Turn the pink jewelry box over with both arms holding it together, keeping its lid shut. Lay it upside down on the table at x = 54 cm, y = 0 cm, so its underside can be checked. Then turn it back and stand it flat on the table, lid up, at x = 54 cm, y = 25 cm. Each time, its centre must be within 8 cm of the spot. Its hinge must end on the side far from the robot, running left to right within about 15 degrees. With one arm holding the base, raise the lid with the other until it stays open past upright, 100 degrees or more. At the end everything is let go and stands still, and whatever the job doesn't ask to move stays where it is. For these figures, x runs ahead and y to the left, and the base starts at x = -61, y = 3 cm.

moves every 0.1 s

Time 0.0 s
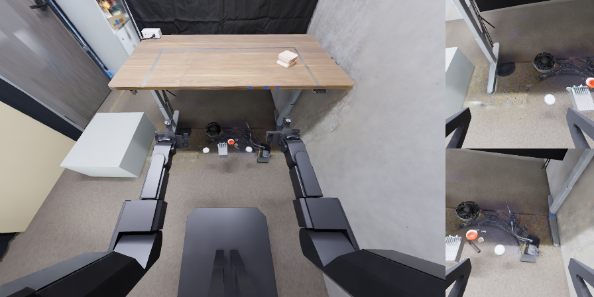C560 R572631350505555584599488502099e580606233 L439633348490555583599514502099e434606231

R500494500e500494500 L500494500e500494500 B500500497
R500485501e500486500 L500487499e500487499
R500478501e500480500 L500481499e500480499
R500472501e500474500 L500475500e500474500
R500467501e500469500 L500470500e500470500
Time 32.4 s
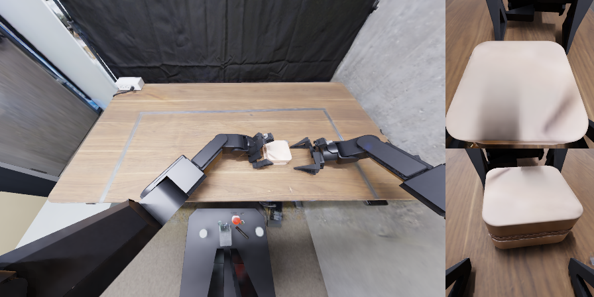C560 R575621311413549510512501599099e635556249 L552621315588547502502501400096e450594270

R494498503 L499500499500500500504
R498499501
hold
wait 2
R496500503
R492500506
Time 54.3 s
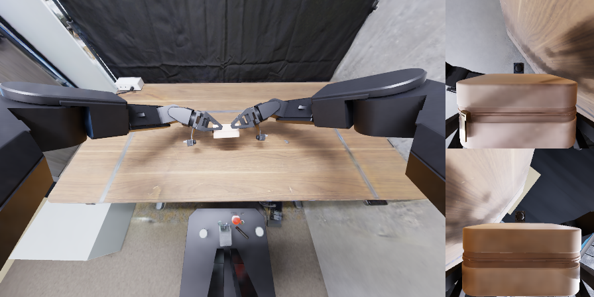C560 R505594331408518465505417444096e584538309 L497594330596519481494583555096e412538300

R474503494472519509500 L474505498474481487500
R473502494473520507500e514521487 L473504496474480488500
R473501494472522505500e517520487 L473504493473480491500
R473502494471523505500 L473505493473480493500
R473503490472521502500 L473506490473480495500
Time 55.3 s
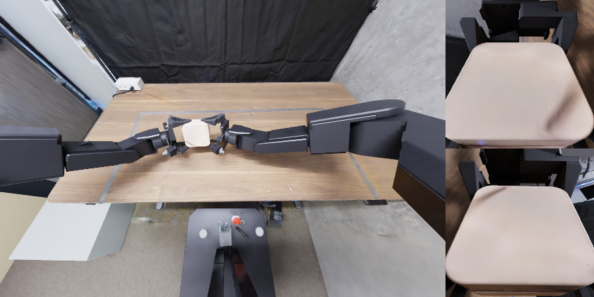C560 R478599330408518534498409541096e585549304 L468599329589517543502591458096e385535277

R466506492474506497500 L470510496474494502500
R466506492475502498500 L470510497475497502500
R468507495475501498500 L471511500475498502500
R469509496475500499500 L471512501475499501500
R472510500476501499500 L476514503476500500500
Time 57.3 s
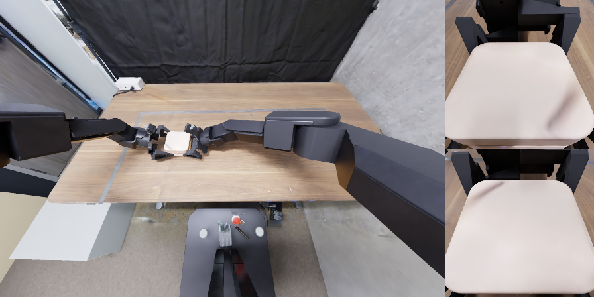C560 R456620325411546497497500600098e561558305 L446618324589545504503501400097e390532284

R498503502 L498510501
R495500497 L498510501
R495500497 L498510501
R496501498 L498510501
R501500498 L496507501
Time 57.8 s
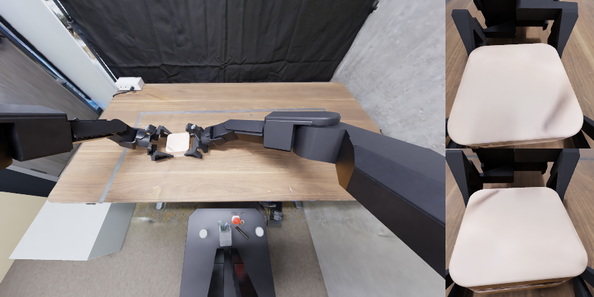C560 R457621326412547498498500600100e561558305 L445620324589546504504500400099e390532284

R504499497 L494503501
R511498497 L486501500
R518498499 L480501500
R524498500 L475501500
R525497500e525501496 L472502500
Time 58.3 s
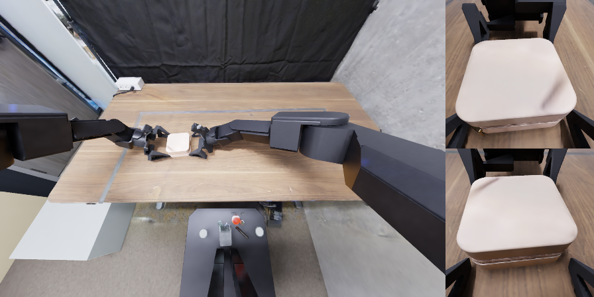C560 R463622326412548498498500600100e566557305 L441620324590544502502500400099e390533284

R519495498e521501496 L473501500500499503500
R513493499 L474501500500498503500
R506494498 L481499501
R502494499 L487500501
R500495500 L490499501
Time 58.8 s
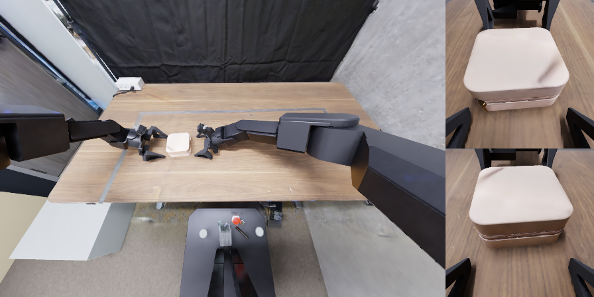C560 R468622326412548498498501600100e571558304 L436620324589545503503500400099e390532284

R500495500 L491499500
R500495500 L491499500
R500495500 L490499501
R501496500 L492499501
R502498501 L496499501
R502499501
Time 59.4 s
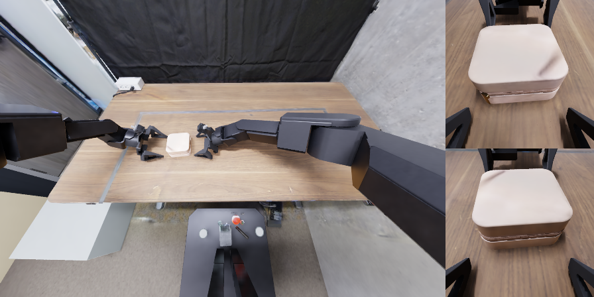C560 R468621326412547498498501600100e572558304 L434620324589546503504500400099e389532284

hold
hold
hold
R500499500500500500460 L501500498500499500500
R500499500500500500460 L501500497500498500500
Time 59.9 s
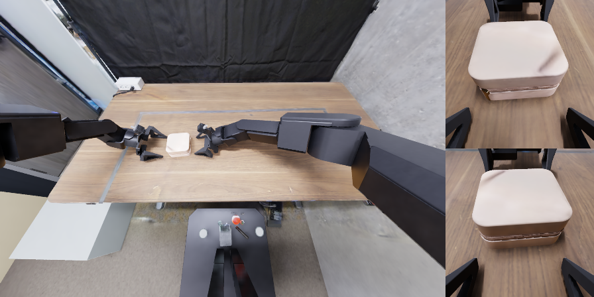C560 R468621326412547498498501600075e572558304 L433620324588548504505500400099e388531282

R500498500500499501460 L504498492500494499500
R501498500500499501460 L508498488500491498500
R502499501500500500460 L516497478499489495500
R503497501501499500469 L522499473498487495500
R503496501501498501490 L525497469498486495500
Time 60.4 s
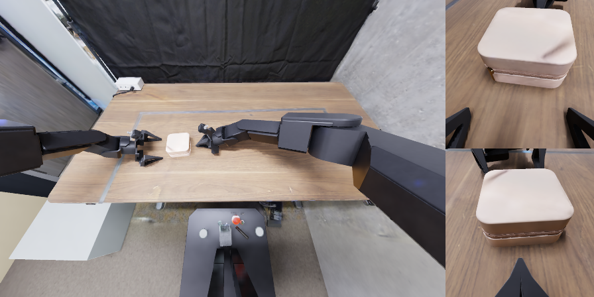C560 R469620325411546496496501600000e572557304 L429622322581551528531504405099e381530272

R502494501 L526494471499484494500
R501495502500498501500 L529494470498485493500
R502495501 L531495469498485494500
R502496503501499501500 L532495472498486494500e491508476
R503496501 L534495470497487493500
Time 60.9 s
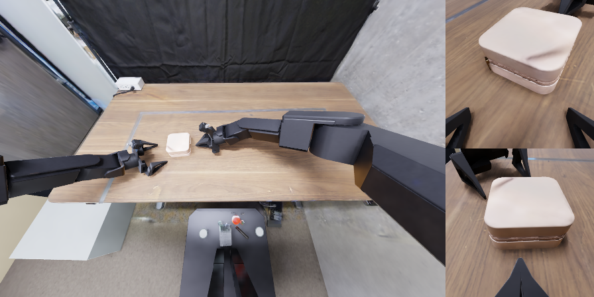C560 R469618324410544493493500600000e573556304 L432622316566549557563506422099e374531259

R503496502500498500500 L533496473497486493500
R503495502 L533495474497487494500
R502495503501499501500 L534496475497487494500
R502497501501498501500 L535496475497486493500
R503499501 L534496476497486493500
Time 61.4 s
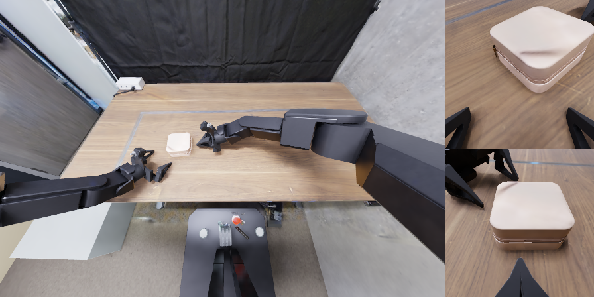C560 R470617324410542491490500599000e574555305 L433621311542548577585509448099e373536255

R502498502 L538497478497487492500
R501498502500499501500 L540497480497488491500
R502499502 L540497481497488491500
R501500502 L537497484498486492500
R501500503 L536497487498486492500
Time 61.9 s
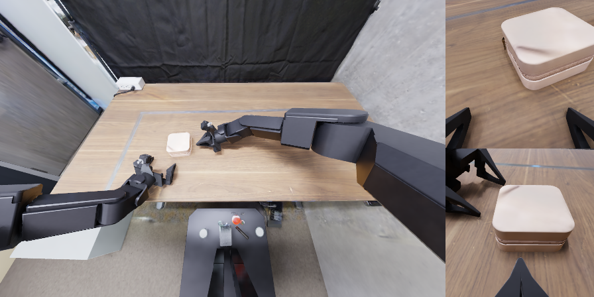C560 R470615324409541489489500599000e574555305 L437621306516546587597509477099e377548255

R501500502 L536498490498488491500
L533497492498488492500e517538494
L528497495498490493500e516532493
L526497496499493492500
L520498498499495493500
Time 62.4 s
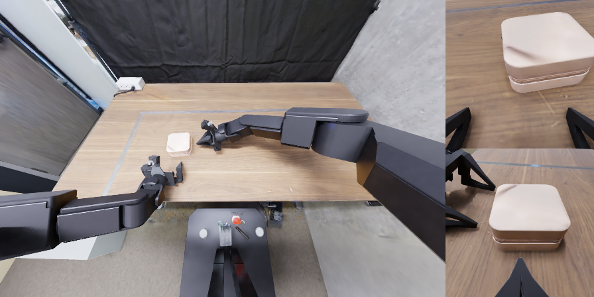C560 R470616325409541490489500599000e574555305 L443622306500546589600506497099e383561254

L518499497499497494500
L516499496498499495500
L515499495498500495500
L514498495499501496500
L513498495499501496500
L513498495499501496500
L513498496499501496500
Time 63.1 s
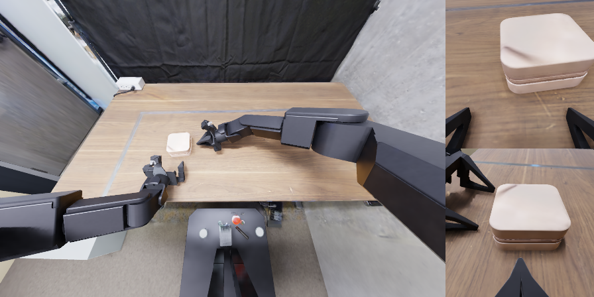C560 R470616325409541490489500599000e574555305 L444622306499546589600505499099e384563254

L512498496499501496500
L509498497499500497500
L504497499
L502497500
hold
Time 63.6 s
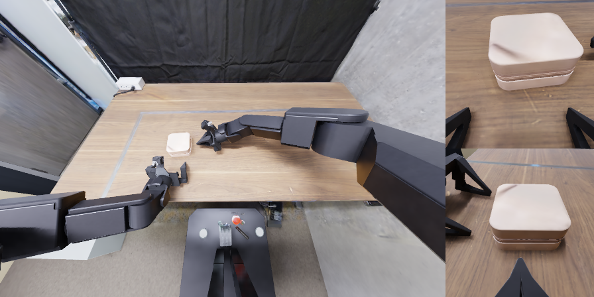C560 R470616325409541490489500599000e574555305 L447621305501547588600501498099e385564254

hold
hold
R499499500 L502499504
R498500500 L505498507
R498501501 L507497511
R499502501 L506496514
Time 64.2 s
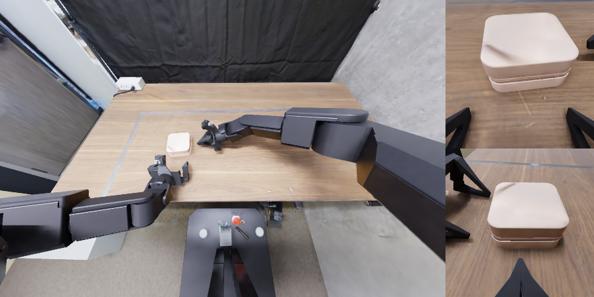C560 R471616325410542491490500599000e574555305 L449621306501548588600500498099e387565255

R497501500 L503497513
R496500498 L501499510
R495500497 L500500511
R494500497 L499502511
R494500497500500500500 L499502511
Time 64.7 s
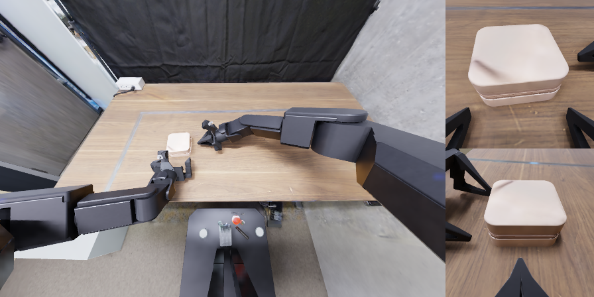C560 R471617326410542491490500599000e573555305 L452620310502547588600499498099e388565257

R495500497 L497502508
R495499496 L495503506
R495499495 L494504505
R495499495 L494504504
R496499497 L494504504
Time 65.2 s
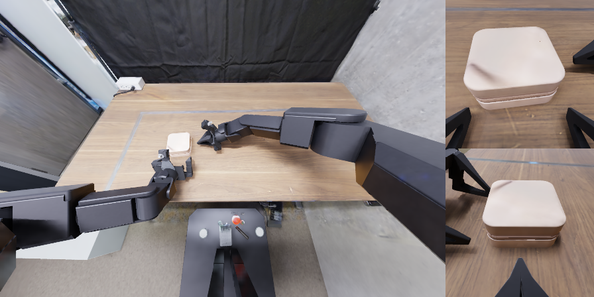C560 R470617326410542491490499600000e573555305 L452619310503547588600498498099e388565258

R498499498 L494504504
R499499498 L494505504
L495504503
L497502501
hold
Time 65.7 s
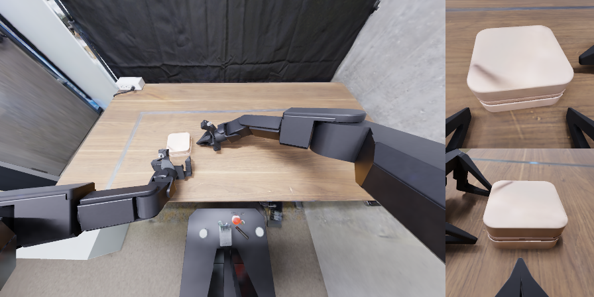C560 R470617326410542491490499600000e573555305 L451620311501547588600500498099e388565259

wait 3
R500499500 L501501506
R499499499 L503502511499501499500
R498499498 L503500514
R496499497 L502499512
R495498497 L503500510501499501500
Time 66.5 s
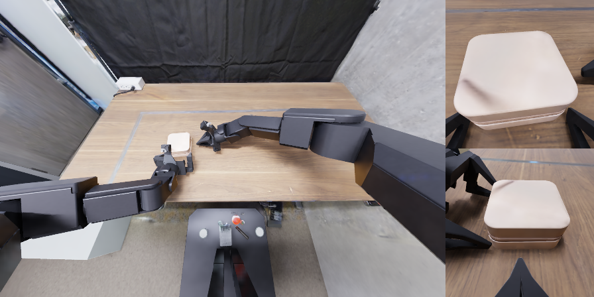C560 R470617325410543492490499600000e573555305 L452621316502547588600500498099e390565261

R494498497 L504500509500498500500
R494497497 L504500508500495500500
R495497497 L502498507501493500500
R496498498 L503500507501494498500
R497498498 L499503505500496499500
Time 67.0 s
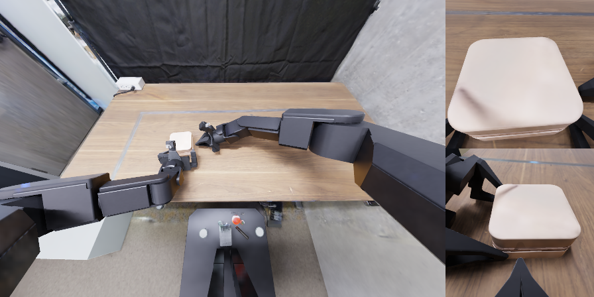C560 R469617325410543491490499600000e572555305 L454621320496547588600500505099e394568264

R497498499 L496507500499499500500
R497498499 L497508499500501500500
R498499499 L495508497500502500500
L494508496
L493508495498500502491
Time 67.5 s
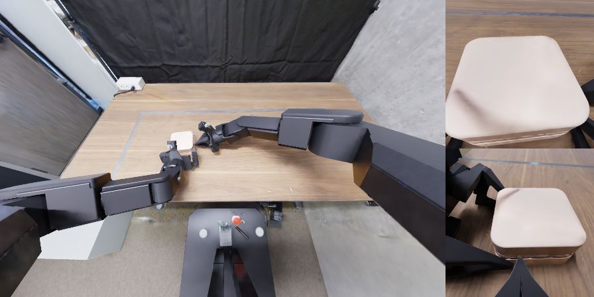C560 R468617324410543491490499599000e572556305 L455622321498545589600498503099e394569264

L492508494498500502491
L493508494498500502493
L493508494498500502493
L493508494498500502493
L493508494
L493508494
L493508494
L492508494
L493508494
L492508494
L493508494
L492508494
L493508494
L492508494
L493508494
L492508494
L493508494
R498499504499498500500 L493508494
R497498509499497500500 L494508494
R495498512 L496508494
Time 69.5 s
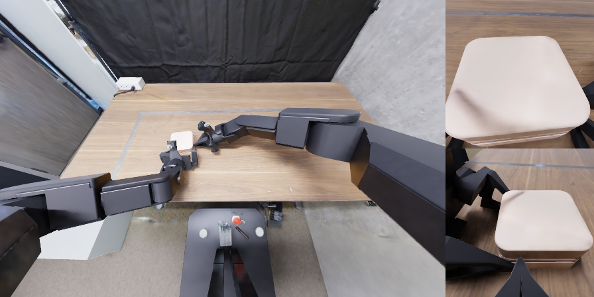C560 R467617324410541487486502599000e570555305 L455622321498545589600498503098e394569264

R494497510 L498508494
R492497504 L499508495
R489496503 L502508495
R487494502 L504508495
R486492501 L506508495
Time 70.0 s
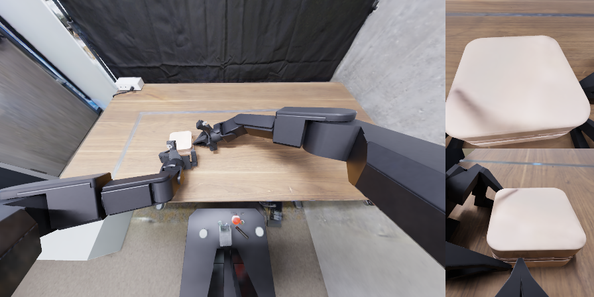C560 R466617325410543488488502599000e568555306 L454622322496545589600500505098e394569264

R487485502 L507508494
R488480503 L508507494
R489476507 L509507494498502499490
R488472510502499502500 L509507493498502499490
R487470513503499502500 L509507493498502499490
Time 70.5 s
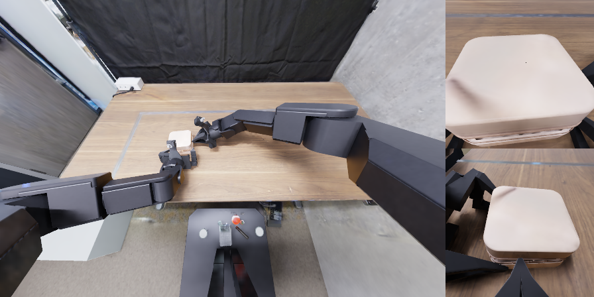C560 R465614327412545488488503599000e567552307 L453622322495545589600501505097e394569264

R487471514503499503500 L509507493498502499490
R487473515502500503500 L509507493497502499490
R487476516502500503500 L509508492497502499490
R488480513502500503500 L510507492498502499490
R488483510502500503500 L510507492498502499490
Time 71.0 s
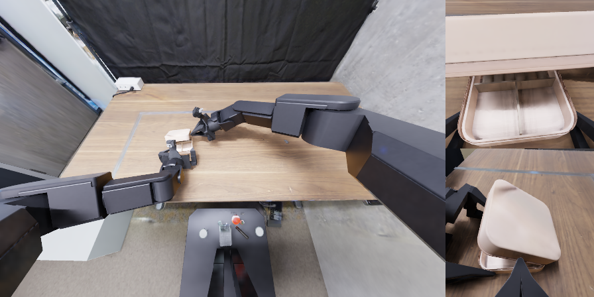C560 R464608333411545488488502599000e566549309 L453622322494545589600502506097e394569264

R491487506 L510508492498503498490
R492489503 L510508491498503498490
R502490501 L504508490497502498490
R513492501 L499508489497502499490
R516491493501500506500 L498507489497502499490
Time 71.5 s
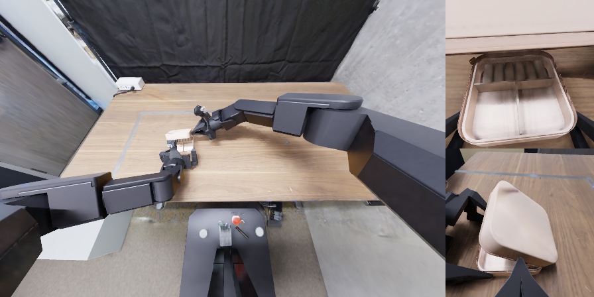C560 R465607333410542488488501599000e567549309 L454622323497544590600500504097e394569264

R512491486500500509500e526514490 L496507489
R511497488499500507500e521515490 L495507490
R509505491498501504500 L495507489
R507506496 L495507490
R507504499 L495507490
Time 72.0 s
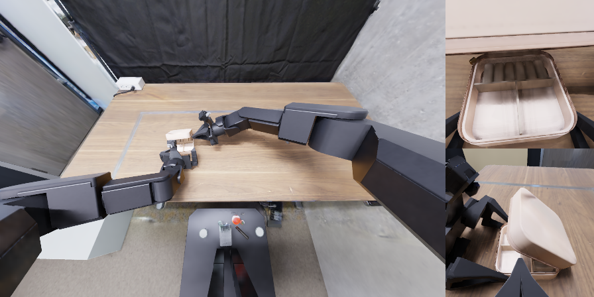C560 R467607327407534487487501599000e573554306 L454622323498544590600499503097e394569264

R508506500 L496507490497500501504
R507505500 L496507490497500501490
R506505501 L496507490497500501493e497502491
R505506500 L496507490497500500494e497502491
R504507499 L496507490497499500493
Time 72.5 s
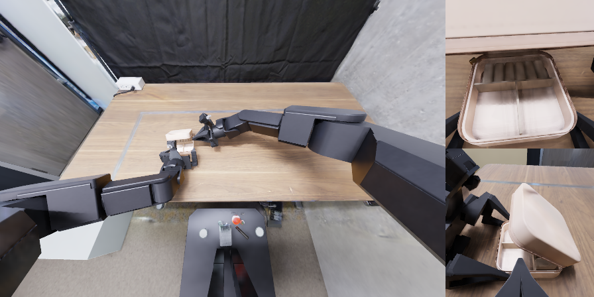C560 R467609326407533488487501599000e573555305 L454622322498544590600499503097e394569263

R504507499 L496506491497500501490
R504503501 L497506492497500500490
R504502503 L497506492497500500490
R504501503 L496506492497500501490
R504501503 L496506492497500500490
R505501503 L496506492497500500490
R505501503 L496506492497500501504
